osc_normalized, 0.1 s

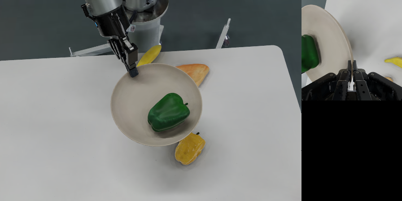R 512 93 236, 40 41 -82, -58 -58 -57, 5. Camera 962 214 970, -45 -7 -89, -18 98 1

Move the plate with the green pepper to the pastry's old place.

[-0.008, 0.055, 0.041, 0.000, 0.000, 0.000, 0.99]
